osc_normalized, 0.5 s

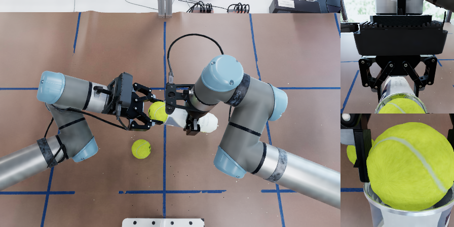R 428 -82 115, 0 18 -98, 100 -2 0, 74. L 429 2 175, -2 -85 -53, -100 2 0, 65. Camera 186 -20 807, 35 -1 -94, -2 -100 1

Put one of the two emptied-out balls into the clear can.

[0.000, 0.000, 0.000, 0.000, 0.000, 0.000, 0.21, -0.012, 0.109, 0.050, 0.012, 0.000, -0.002, -1.00]
